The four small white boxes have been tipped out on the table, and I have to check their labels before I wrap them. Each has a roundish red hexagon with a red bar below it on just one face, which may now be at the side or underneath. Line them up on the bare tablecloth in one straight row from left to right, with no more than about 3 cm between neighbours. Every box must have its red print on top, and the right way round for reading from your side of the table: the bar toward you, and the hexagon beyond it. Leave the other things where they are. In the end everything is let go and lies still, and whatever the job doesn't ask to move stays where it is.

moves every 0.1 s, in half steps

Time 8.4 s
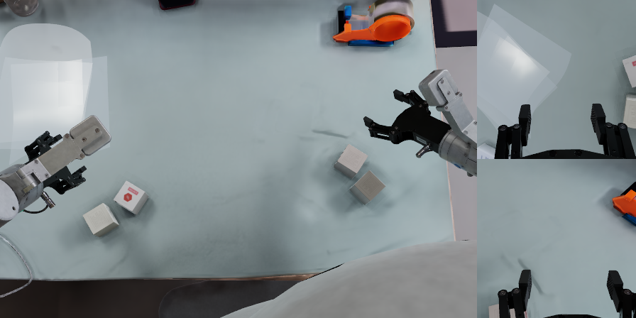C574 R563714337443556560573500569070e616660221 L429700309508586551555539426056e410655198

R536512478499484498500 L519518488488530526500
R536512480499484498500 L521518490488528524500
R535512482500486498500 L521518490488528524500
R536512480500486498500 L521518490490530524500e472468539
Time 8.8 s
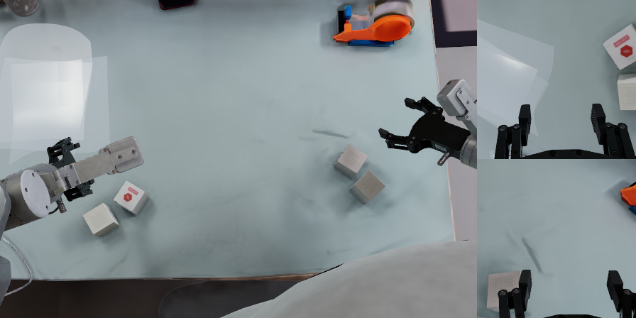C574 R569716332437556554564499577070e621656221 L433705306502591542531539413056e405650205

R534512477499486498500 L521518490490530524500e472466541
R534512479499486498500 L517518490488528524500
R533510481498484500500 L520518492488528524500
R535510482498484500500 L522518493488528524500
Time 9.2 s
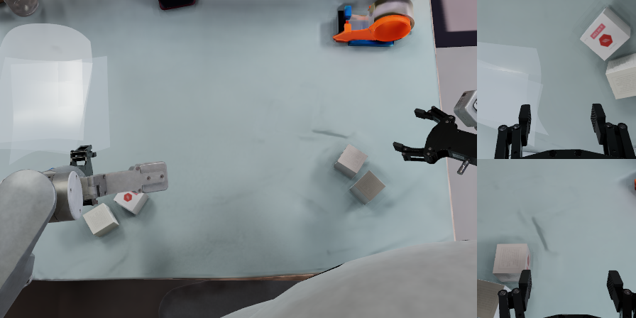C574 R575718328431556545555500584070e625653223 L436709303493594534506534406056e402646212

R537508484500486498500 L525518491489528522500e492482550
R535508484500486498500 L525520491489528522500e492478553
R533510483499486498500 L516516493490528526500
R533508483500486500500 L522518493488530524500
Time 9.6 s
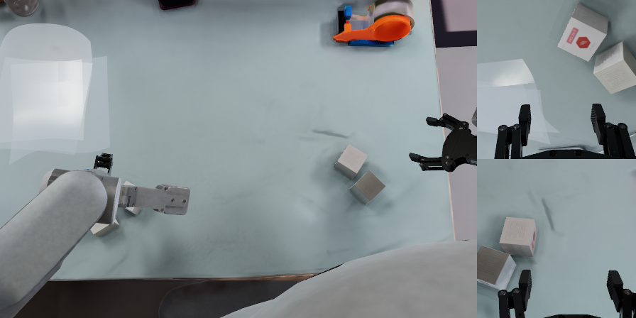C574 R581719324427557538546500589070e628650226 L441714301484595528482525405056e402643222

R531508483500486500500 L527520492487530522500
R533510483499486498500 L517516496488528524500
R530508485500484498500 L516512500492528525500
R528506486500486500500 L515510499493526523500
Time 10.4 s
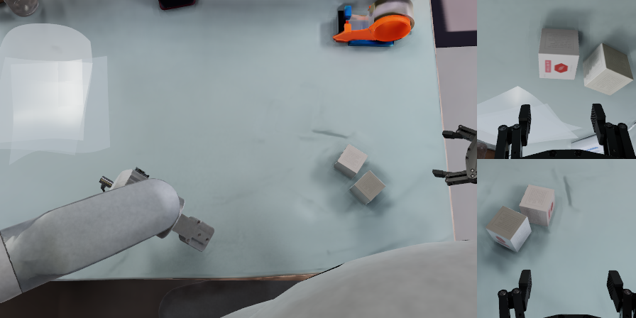C574 R590722318422557526532500595070e632646232 L448720297469592523452506413056e405630246

R511502496 L509508498496508507500e516478537
R510502494500498500500 L509508498496508507500e516476537
R510502492500496500500e515480514 L508504502498508508500
R512502495e517476516 L508506500499508506500
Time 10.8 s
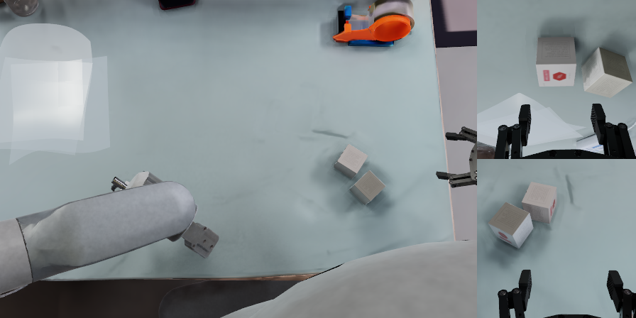C574 R592722317421557525530500595070e633644233 L450722296466591523447501415056e408628251

R509504496 L504504499
R504502499 Le505486514
Le505486514
L499496504
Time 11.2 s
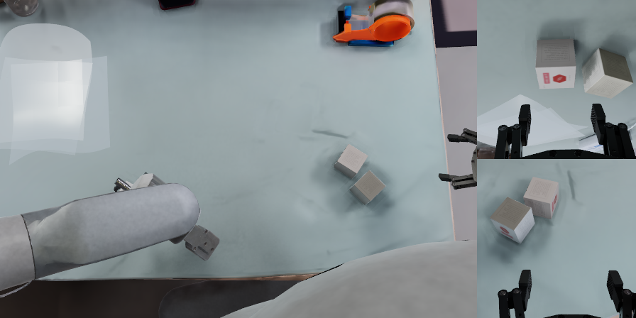C574 R592722317422557524530500595070e634643233 L450722296465591523446500416056e409627253

hold
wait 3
L495526505500496500500
L491550510500494500500
L493540504
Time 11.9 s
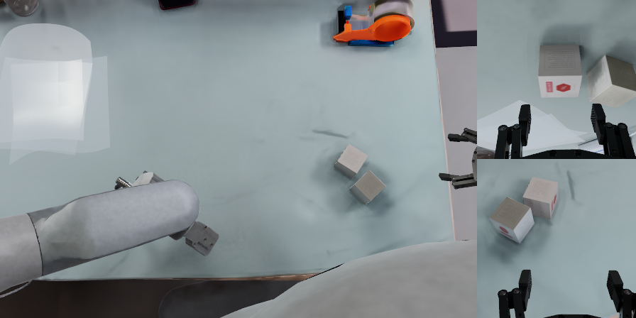C574 R593722317422557524530500595070e634643234 L449727298465591523448501415056e410629254

L493536503498496500500e518496521
L492538506e519494523
L487532513
L493520504
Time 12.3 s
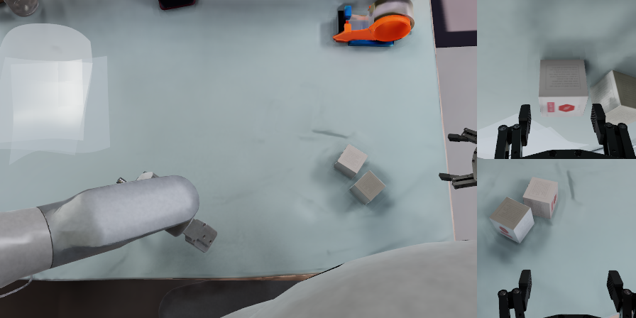C574 R593722317422557524530500595070e634643234 L448734299465591522449501414056e413629257

L496520499
L496522501e513498513
L496522501e513496515
L492512506
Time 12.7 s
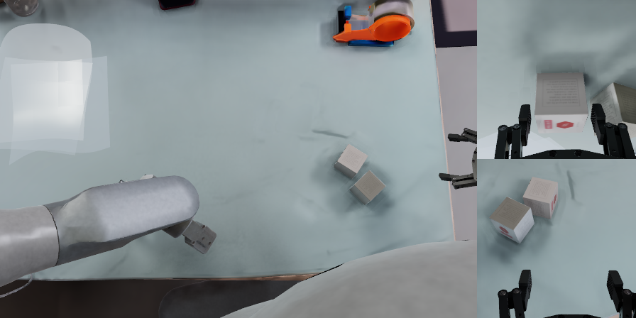C574 R593722317422557524530500595070e634643234 L447738299465591521449500414056e414629258

L495512505
L496514501
L496516499
L496514499
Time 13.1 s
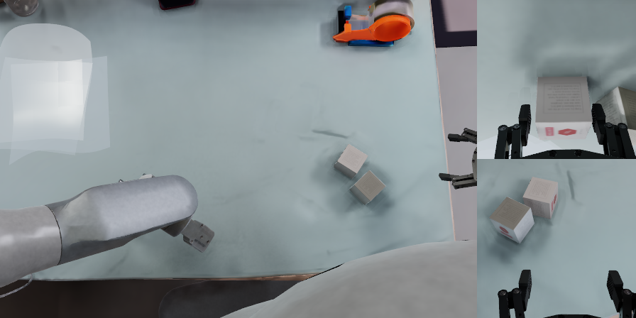C574 R593722317422557524530500595070e634643234 L446740300464591522449501414056e415630258

L499510498e508498510
L500504498e508494510
L497498505
L497498505
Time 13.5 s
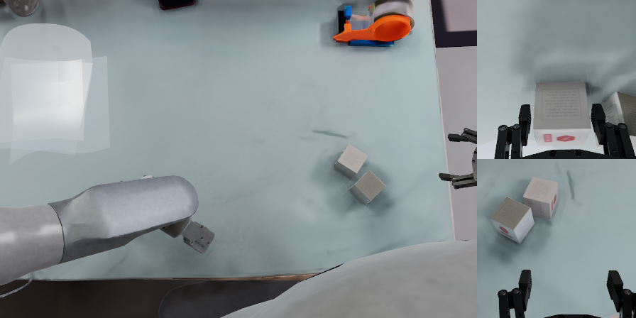C574 R593722317422557524530500595070e634643234 L446741299465591521449500414056e416630259

hold
hold
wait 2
R500500500500498500493 L500500500500498502460
R500500500500498500493 L500500500500498500460
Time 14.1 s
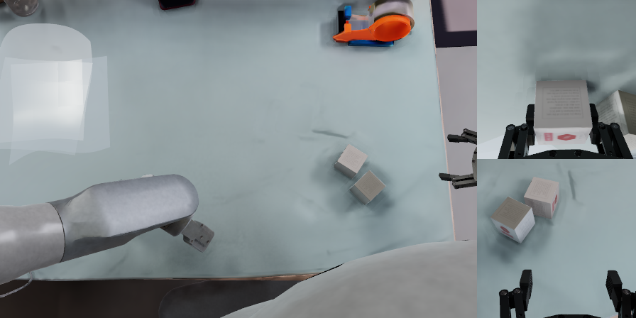C574 R593722317422557524529500596067e634643234 L446741300464591521449500414041e416630259

R500500500500500500495 L502500500500500500460
L500500498500500500463
L500500498500500500463
L500500498500500500463
R490502498507492497500 L500474498
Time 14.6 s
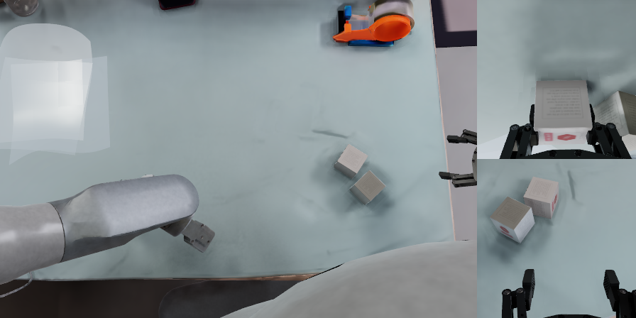C574 R593723316422557524528499596064e634643234 L446740299464591521449500414038e416629259

R481504495511482496500 L502448499
R478502497515474497500 L506442508494512499490
R482502498517470496500 L512450511484524496490
R484502500520470494500e502492533 L511464513481528493490
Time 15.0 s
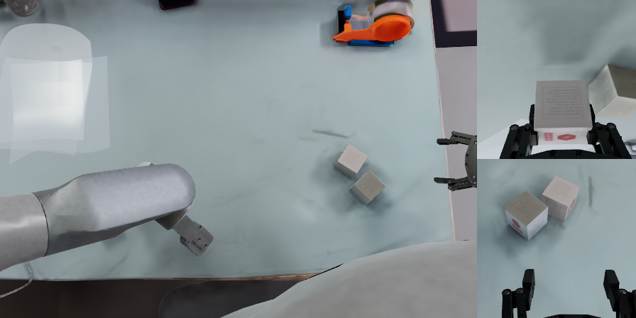C574 R589723315420558516512489599064e633644237 L448732299467593518442495419039e413623260

R482500500520470494500e506488534 L512474517483530492490
R486502499518468492500 L513484515484530490490e500460510
R485502501518470492500 L513486515486530490490e504460511
R484500500518470492500 L510486517488534491490
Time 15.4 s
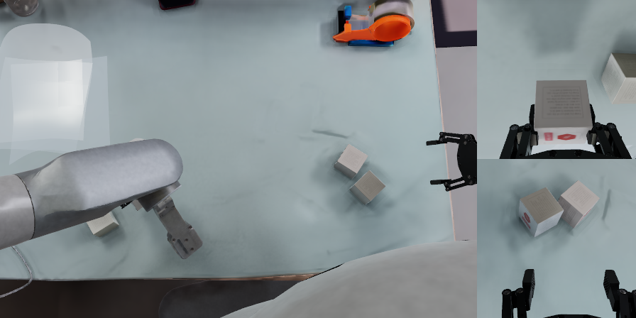C574 R586724314421561505486474596064e633643243 L452728301479597511422490438039e413615261

R480500497518468492500e501490529 L513488515486534489490
R478500499518468492500e503488530 L511490513486532489490
R484500498517468490500 L511490515489530487490
R482500500517468490500 L513492515491532486490
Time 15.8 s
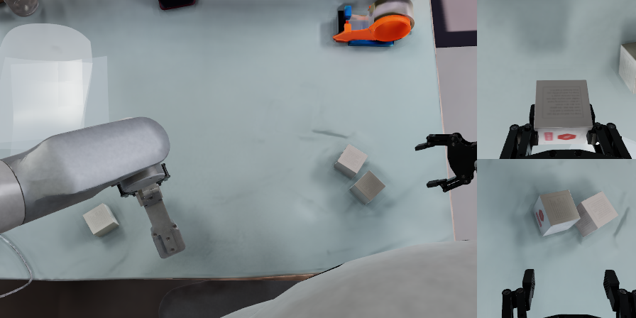C574 R583725313426567495462465586064e633642248 L456727303491599505408493460038e412611262

R482500500517468490500 L512494517493532486490
R478500499516468492500 L513494515493532486490
R478500499516468492500e499492522 L515494514495532485490
R478500499517468490500e500488525 L517494514497532485490e497506495
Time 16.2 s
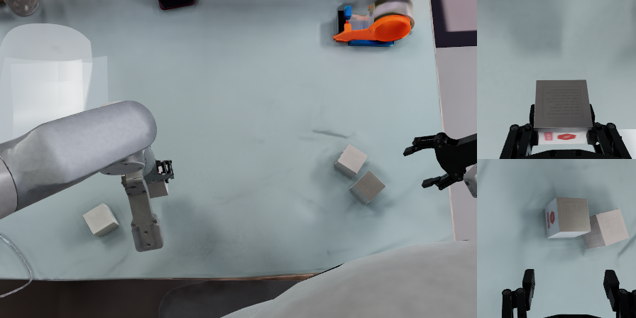C574 R579726312434574487441460570064e632642251 L459726305502600502401503484038e412610262

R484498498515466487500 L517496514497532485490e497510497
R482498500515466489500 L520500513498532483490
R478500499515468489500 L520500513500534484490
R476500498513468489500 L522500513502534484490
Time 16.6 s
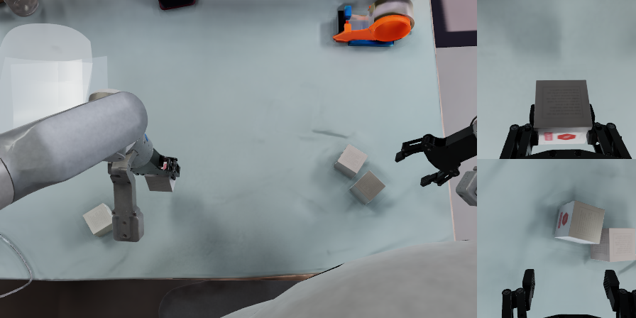C574 R577726311445581480423460550064e631642254 L463725308514599499401514509038e412611262

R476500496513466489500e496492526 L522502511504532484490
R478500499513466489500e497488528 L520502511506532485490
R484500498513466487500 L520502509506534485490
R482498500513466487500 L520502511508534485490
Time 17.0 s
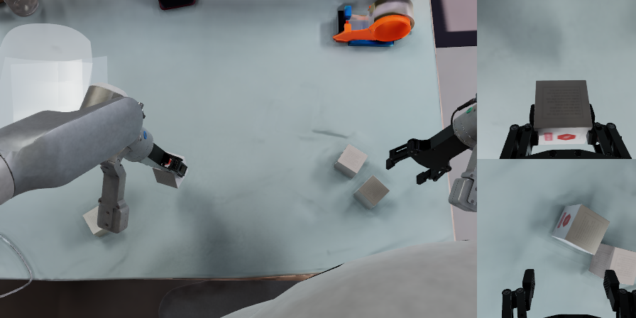C574 R574727310459588476410465526064e630641259 L467725310525597499409524535038e413613262

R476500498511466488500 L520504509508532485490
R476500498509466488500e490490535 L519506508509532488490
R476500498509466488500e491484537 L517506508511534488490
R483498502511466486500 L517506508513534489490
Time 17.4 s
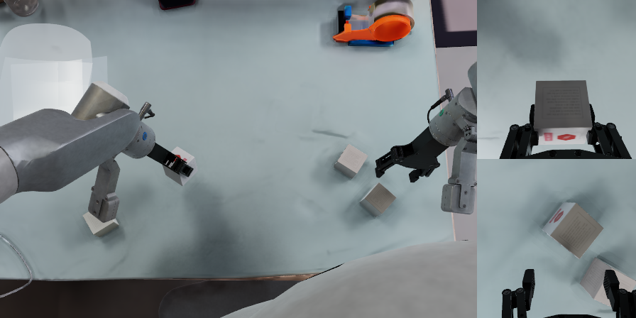C574 R570728309474593474404474501064e627641264 L471726312534594499423528558038e414613263

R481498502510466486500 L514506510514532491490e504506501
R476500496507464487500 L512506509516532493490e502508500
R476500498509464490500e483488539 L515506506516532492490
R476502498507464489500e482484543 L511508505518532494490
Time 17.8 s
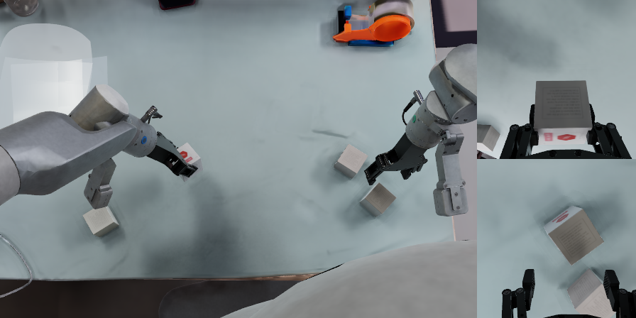C574 R567728308490596474404483476064e624641270 L474728314539592502441523578038e415614264

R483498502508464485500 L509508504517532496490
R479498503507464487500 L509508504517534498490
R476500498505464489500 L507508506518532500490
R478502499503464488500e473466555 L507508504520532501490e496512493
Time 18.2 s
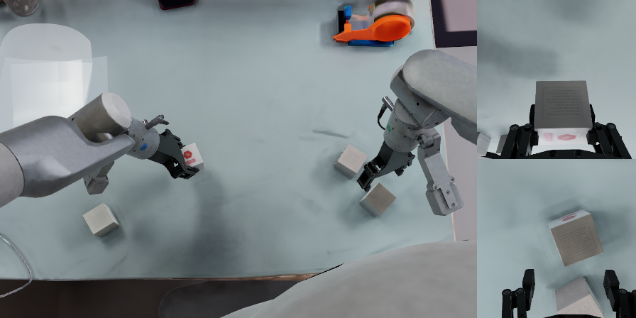C574 R564729307505597477412493452064e619639277 L475729315540591505462511592038e416614264

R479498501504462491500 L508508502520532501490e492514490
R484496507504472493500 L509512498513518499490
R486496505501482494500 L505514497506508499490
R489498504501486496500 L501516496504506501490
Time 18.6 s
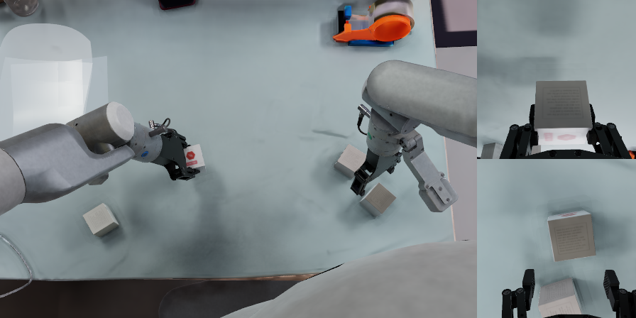C574 R561729307514597480422498438064e614633286 L476732316541591508474503597039e415616263

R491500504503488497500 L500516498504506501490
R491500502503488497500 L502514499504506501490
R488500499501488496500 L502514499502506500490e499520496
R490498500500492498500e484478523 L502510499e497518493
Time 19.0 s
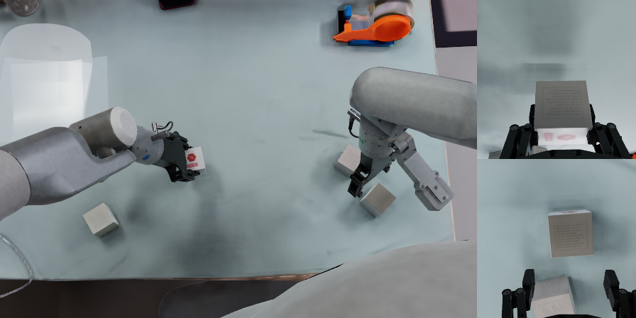C574 R559729307517597481427500432064e611631289 L476734316540591509479500598039e416618263

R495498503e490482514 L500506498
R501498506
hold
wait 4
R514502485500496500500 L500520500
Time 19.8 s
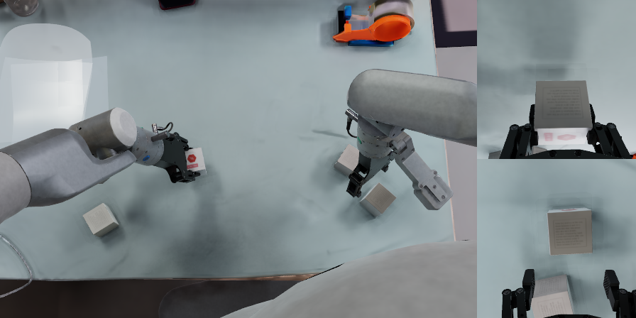C574 R559729307518597483428501431064e611630290 L476735316541591509478500598039e416620263

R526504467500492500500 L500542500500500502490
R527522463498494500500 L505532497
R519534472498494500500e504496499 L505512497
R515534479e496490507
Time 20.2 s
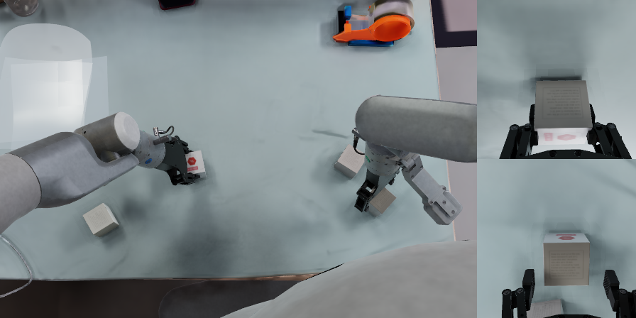C574 R563734301518597483431500428064e614630288 L475740315540591508478501598039e418623264

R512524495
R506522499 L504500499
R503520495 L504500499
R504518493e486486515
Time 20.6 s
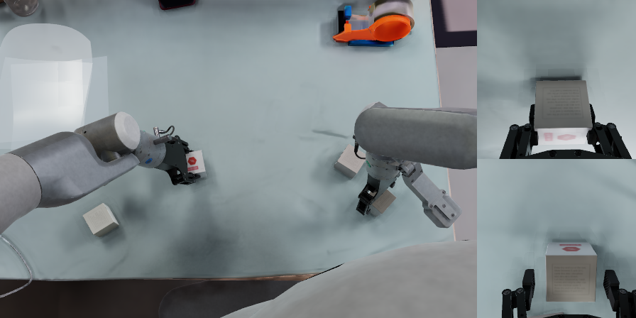C574 R564738300519597483431500427064e612630289 L476740315540591508478501598039e418623264

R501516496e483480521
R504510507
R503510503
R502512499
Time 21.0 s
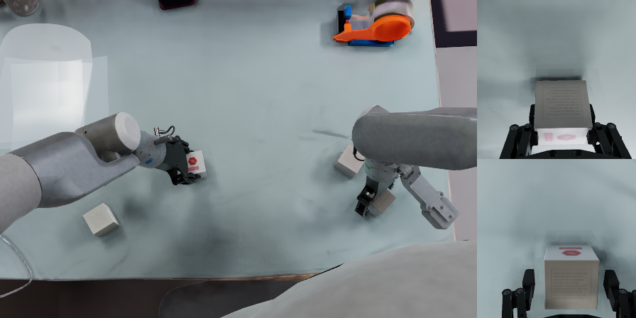C574 R564740301519597483431501427064e610628291 L476740315540591508478501598039e418623264

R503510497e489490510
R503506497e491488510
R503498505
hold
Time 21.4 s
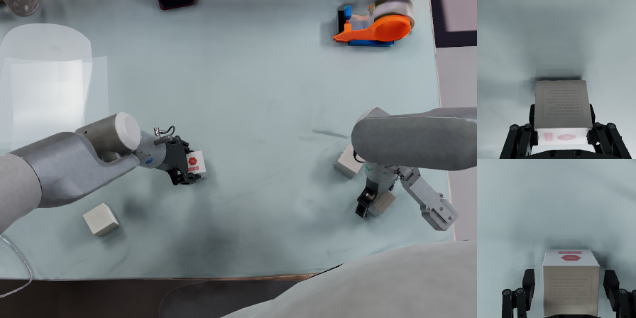C574 R565741300519597483431501427064e609627292 L476740315540591508478501598039e418623264

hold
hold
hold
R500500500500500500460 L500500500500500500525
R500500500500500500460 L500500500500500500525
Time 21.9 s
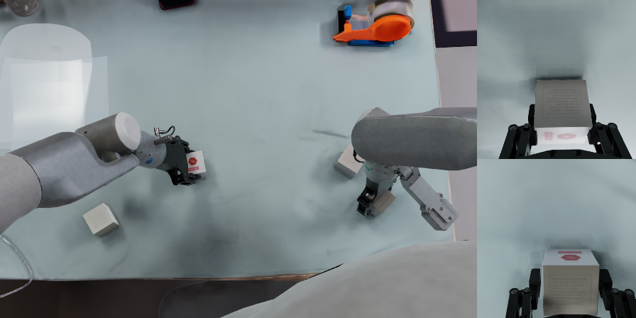C574 R565741300519597483431501427046e609627292 L476740315540591508478501598049e418623264

R500500500500500500460 L500500500500500500522
R500500500500500500462 L500500500500500500506
R500500500500500500463
R500500500500500500463
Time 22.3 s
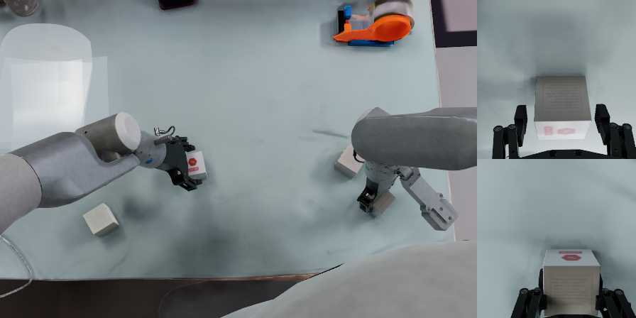C574 R565741300519597483431501427038e610626292 L476740315540591508478501598063e418623264

hold
R500474500
R498448501
R486434505495510503490 L494474499
R478434507490520506490e500448516 L486448497
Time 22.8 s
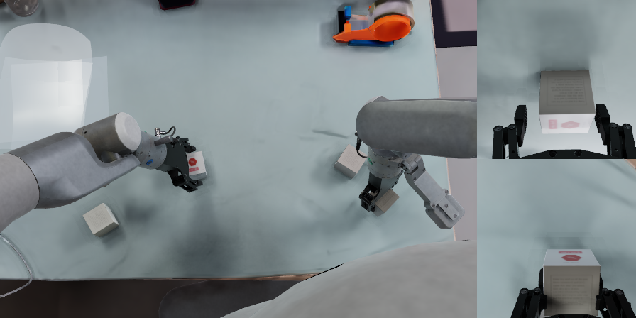C574 R563732299517596478427497431038e611622293 L476737314540591508479501598063e416621263

R472450514488526505490e489454520 L481430502497490497500
R470464515486526505490 L485426501493482496500
R481482512493516503490 L491452502497490497500
R484488508493516503490 L500466502493484494500
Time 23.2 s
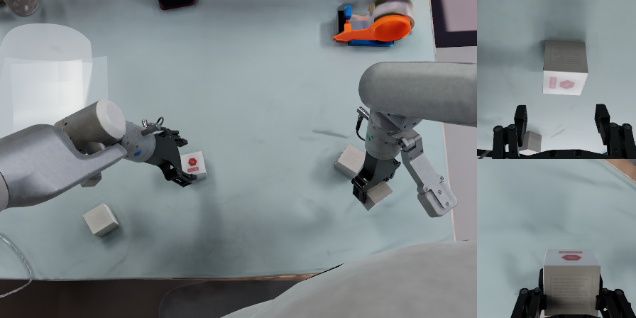C574 R558725301510594468418489444038e609616296 L474726314542591507470506595063e411614260

R475486502486524505490 L505468495484472490500
R468484507484530507490e480480514 L509468496482468488500
R468484507486530507490e478480515 L509472498484468488500
R468484513486528505490 L512478495482468490500
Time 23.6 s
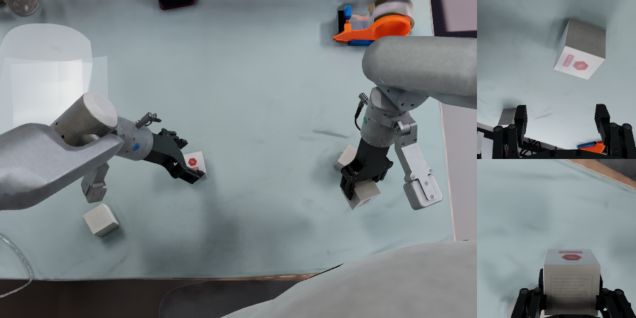C574 R551722301497590457409480464038e606614298 L477720313548588506451521585063e408614257

R465486510485528505490 L512480493482470490500
R463488508485528505490 L514480493482470490500
R463490508486528505490 L514480491482468488500
R461490507486530505490 L519482490482468488500
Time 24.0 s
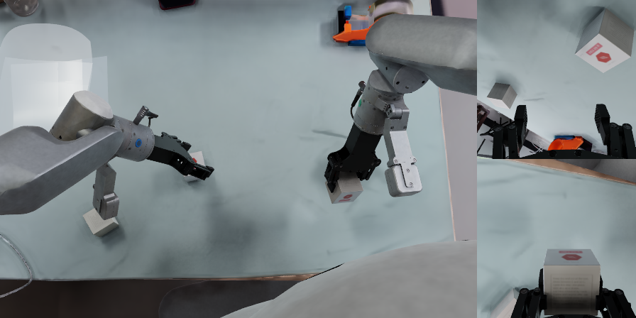C574 R543719302483584449405473487038e602613299 L481716311553584506436535568063e406616254

R459490507485530505490 L517484490482468490500
R461490507485528505490 L519482490482468490500
R459492507485528505490 L521482490482470488500
R460494503485528505490 L521482489482470488500
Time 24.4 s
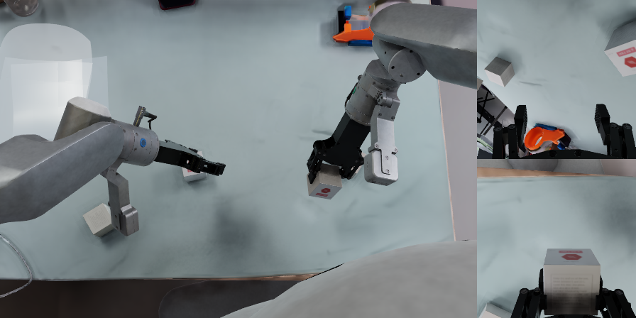C574 R534717304468577445406469511038e600614301 L485712310559581509426549547063e404618251

R458494503485528505490 L519482488480468489500
R458492503482530506490 L521482489480468489500
R458492503484528507490 L521484490482470488500e489520477
R460494503485528505490 L521482490482470488500e489520475
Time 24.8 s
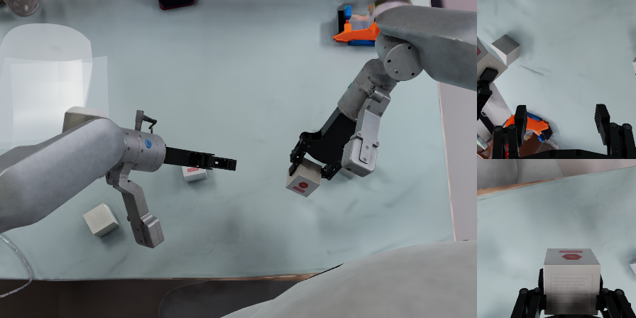C574 R525714305453568445412467535038e598616301 L490708308563577512423560521063e402621247

R458492503483528504490e506524491 L521484489482468488500
R460494503483530504490e511526490 L521482489482468488500
R458492503484532508490 L519482488482470490500
R463490501484528507490 L518482492482470490500
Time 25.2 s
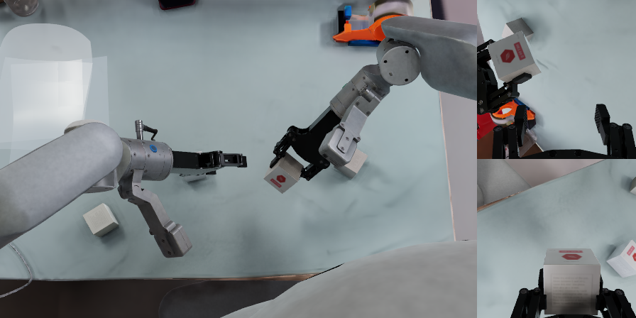C574 R516712306439560449423470557038e600620299 L495704306566574517426567495063e401623244

R465490500485524505490 L516484493484474490500
R476494498489518504490 L510490494489482493500
R482494498493512504490 L507490496493486494500
R484494500493510503490 L507490496495488495500
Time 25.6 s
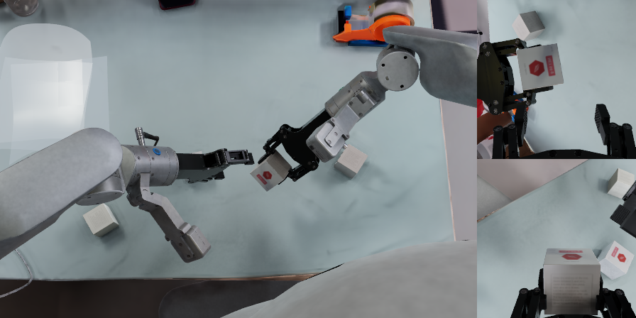C574 R511711307431555453431472567038e600621299 L497702305567572520431570481063e400623242

R484494500495510503490 L505492495495490497500
R486494499495508503490 L505492497495492497500
R488494497496506501490 L504492499497492497500
R488496499496506501490 L502494499497492497500
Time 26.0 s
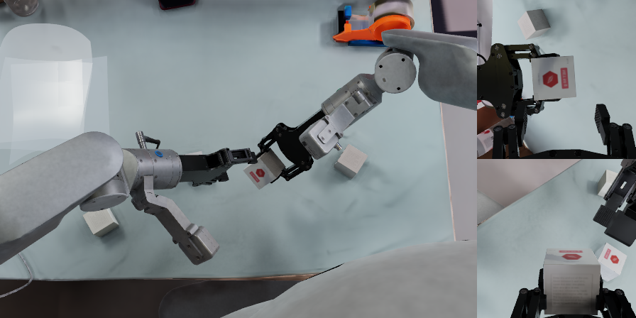C574 R508710307428553455435474572038e601622298 L499700305567571522434571474063e399623241

R486494499495508503490 L503494497495492497500
R490496500498506501490 L502494499496494499500
R497498497
hold
